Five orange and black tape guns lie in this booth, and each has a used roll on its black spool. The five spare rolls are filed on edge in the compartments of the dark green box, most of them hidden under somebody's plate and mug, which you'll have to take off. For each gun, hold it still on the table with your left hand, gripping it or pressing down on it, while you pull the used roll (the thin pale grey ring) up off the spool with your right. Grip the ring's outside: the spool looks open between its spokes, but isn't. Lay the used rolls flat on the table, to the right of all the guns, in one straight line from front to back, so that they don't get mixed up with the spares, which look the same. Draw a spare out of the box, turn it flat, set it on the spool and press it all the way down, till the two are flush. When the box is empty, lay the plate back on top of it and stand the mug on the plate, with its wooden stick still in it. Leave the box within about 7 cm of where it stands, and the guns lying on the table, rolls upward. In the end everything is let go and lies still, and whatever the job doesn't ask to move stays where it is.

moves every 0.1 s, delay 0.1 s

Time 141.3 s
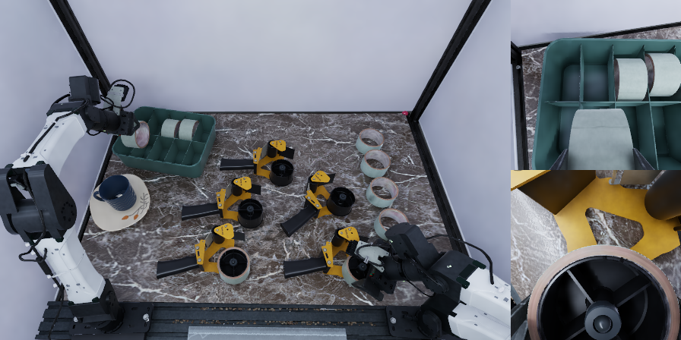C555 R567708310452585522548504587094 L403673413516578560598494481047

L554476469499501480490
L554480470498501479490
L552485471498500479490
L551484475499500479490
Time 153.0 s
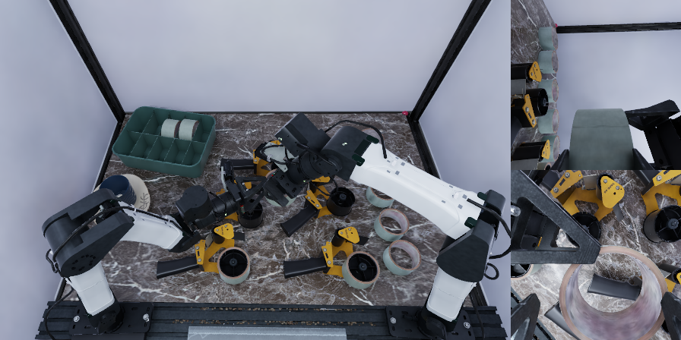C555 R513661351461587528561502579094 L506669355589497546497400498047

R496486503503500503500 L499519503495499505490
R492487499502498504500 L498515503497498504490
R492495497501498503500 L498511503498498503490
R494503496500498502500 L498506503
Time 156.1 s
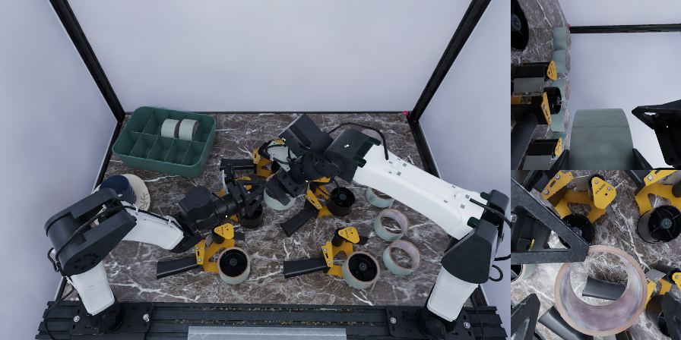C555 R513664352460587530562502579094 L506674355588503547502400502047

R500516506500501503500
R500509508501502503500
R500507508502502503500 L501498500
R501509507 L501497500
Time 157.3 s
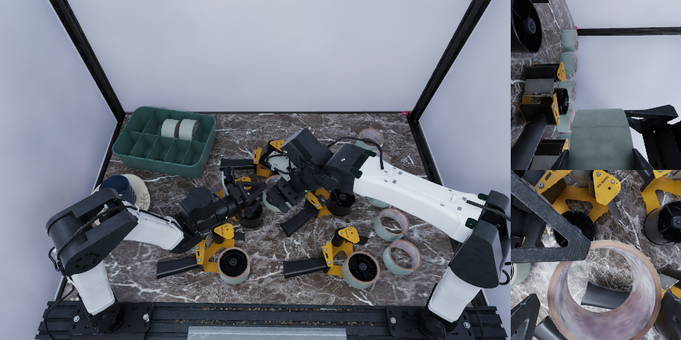C555 R513671352457585531562502579094 L505677356587507548505400505047

R502510504 L502489499502501497490
R502511504 L501489500502501497490
R502510503 L501490499502501497490
R502510502497501499500 L502490499502501497490
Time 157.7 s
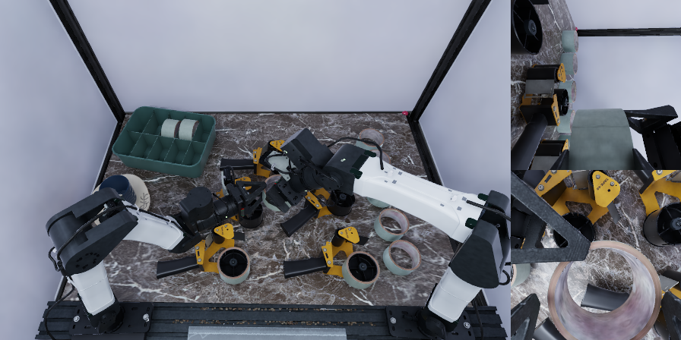C555 R513671352457584532562502579094 L505677356587507548505400505047

R502510500497500498500 L502490498502502497490
R502510499497500498474 L503490498502502497490
R502510499497500498474 L503490498502502497490
R500509497497499498482 L502490498502501497490
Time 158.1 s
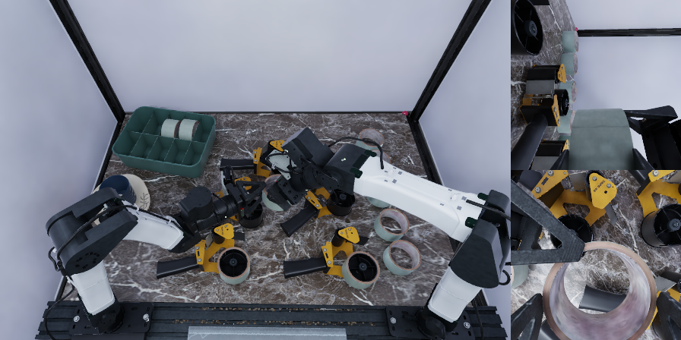C555 R513671352455584532561503579079 L505677356587506548505400505047

R505509501498502496500 L502492498502501498490
R506509503499502496500
R506509503499502496500
R506508503499502496500
R506508502499502496500
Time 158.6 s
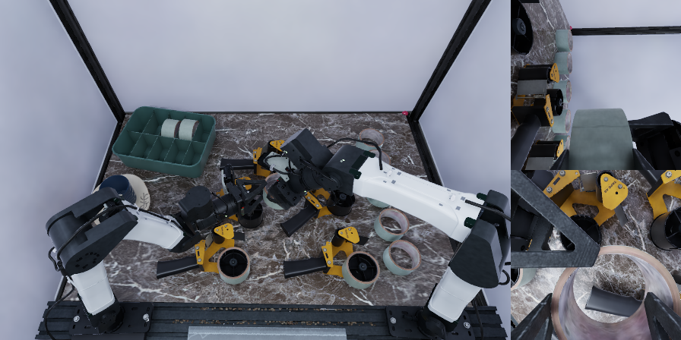C555 R511672351454584529560505580068 L505675356588504548503400503047

R506507502499502496500 L500498499
R507506502499502496500 L500498499
R506506502499502496500 L500498499
R506506502499502496500 L500498499
R506506502499502496500 L500498499
R507506502499502496500 L500498499
R507505502500502497500 L500497499
R507505502500502497500 L500497500
R507505502500502496500 L500497500
R507505502500502496500 L499498500
R504503501501502495526 L500498500
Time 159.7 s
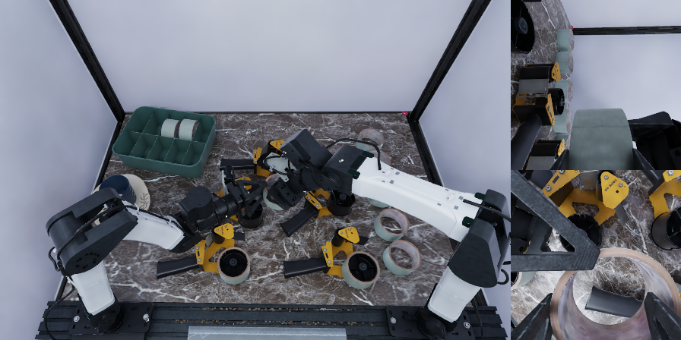C555 R511672351454584529560505580068 L505676356588505548503400503047

R501501500502502493526 L500498500
R505486503503503493518 L500498500
R511472509503505493500 L500498499
R513458508503505494500
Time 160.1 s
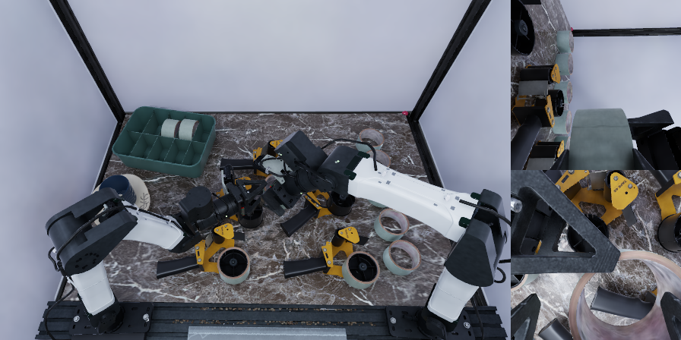C555 R509671350454585527558505581093 L505675356587504549503400503047

R515450507503505495500 L501504499
R516464505503504495500 L501514500497501503490
R516479505503504495500 L501524501494501506490
R514489505503504496500 L500531501492500508490
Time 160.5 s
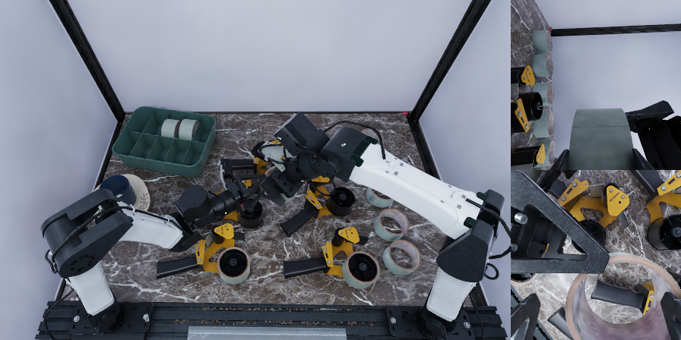C555 R509661350456586527559505581093 L506667356588494547495400496047

R512490507504504497500 L499531502492499508490
R510488508505504497500 L498529503493499508490
R509487509505503498500 L498527504494498507490
R507486508505503499500 L497524504494498506490
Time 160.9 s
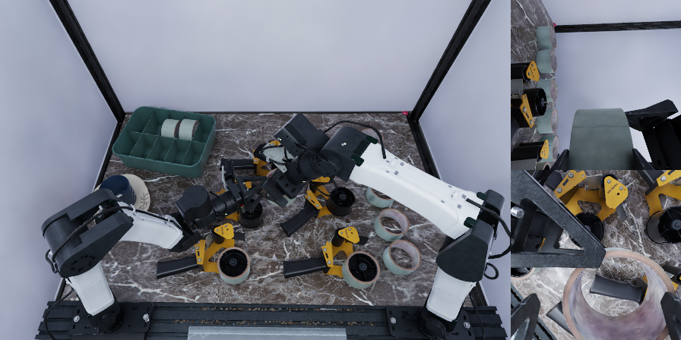C555 R511661350459587527560503580093 L506669355589497546497400498047

R502487507504502501500 L497519504495498505490
R496494500502499503500 L496513503497498504490
R493499496500497504500 L497507503498498502490
R492504494500497504500 L497503502
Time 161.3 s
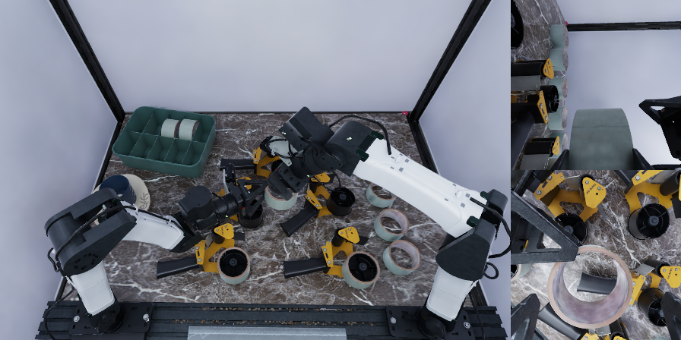C555 R515659354464587533564498577093 L506674355589503546502400502047

R492507494500497504500 L498500502
R492508494500497504500 L498499502
R492501495501497505500 L499498502
R491495495501497506500 L499498502
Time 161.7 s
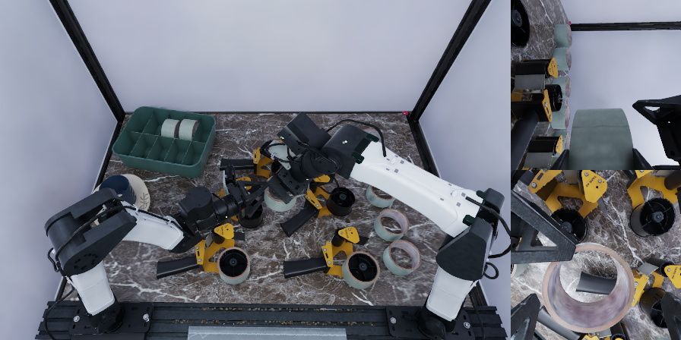C555 R515663353465588531564498577093 L506675355589504546503400503047

R492492495501497506500 L500498501
R492492495501497506500 L500498501
R492492494501497505500 L500498501
R493492494501497505500 L500498501
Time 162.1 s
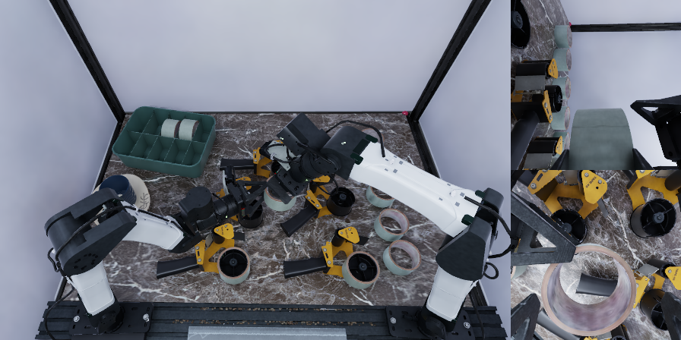C555 R515664354465588532564498577093 L506675355589504546503400503047

R493492494501497505500 L500498500
R494493494500497504500 L500498500
R495495495500498503500 L500498500
R496499496 L500498500
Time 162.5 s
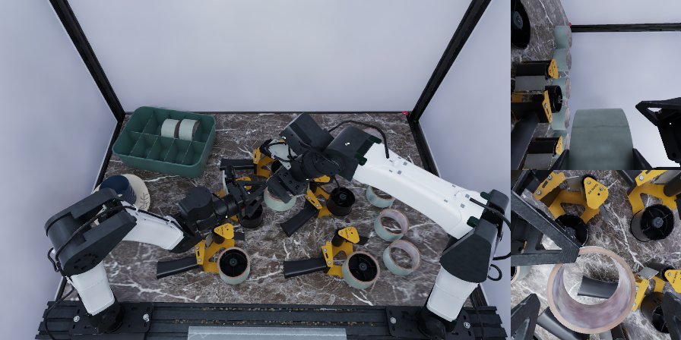C555 R514662353462586533563499577093 L506675355589504546503400503047

R497502496 L500498500
R499502497 L500498500
R500502499
hold
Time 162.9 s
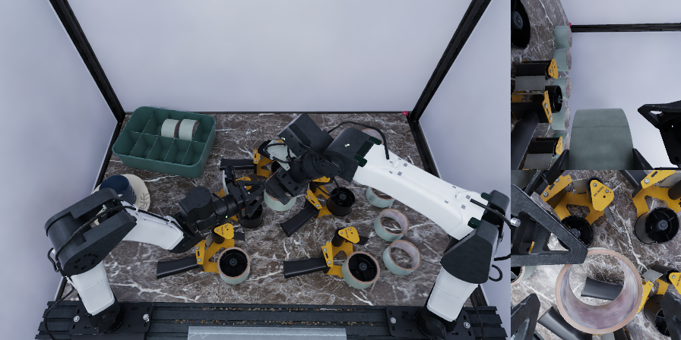C555 R513662352460586532562500578094 L506675355589504546503400503047

hold
hold
hold
hold
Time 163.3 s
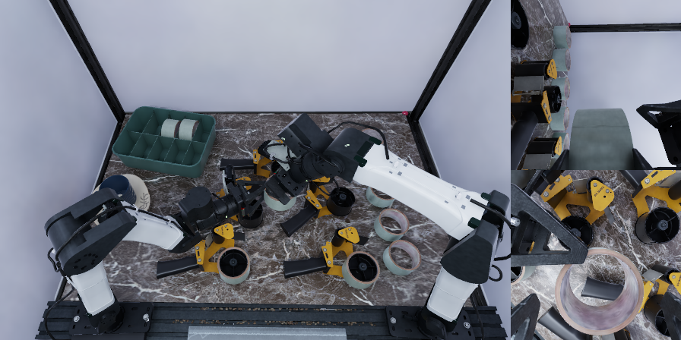C555 R513662352460586532562500578094 L506674355589503546502400503047

hold
R503505501498500501500
R505509502497501503500
R505516502497501503500
R503516504498501504500
R500513506500501504500
R498506507501501504500
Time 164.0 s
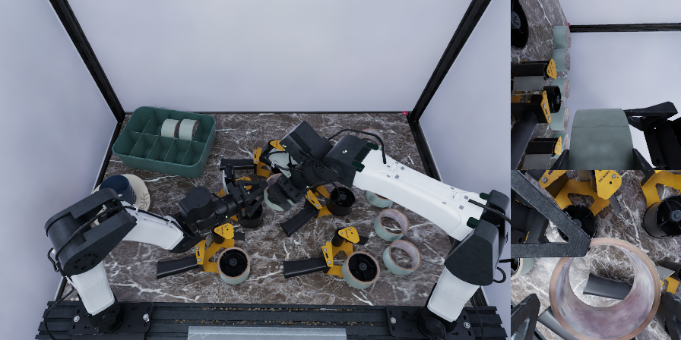C555 R514668350460587528561503579094 L506674355589503546502400503047

R498504506502501504500
R499503506502501503500
R500505506501501503500
R500505506
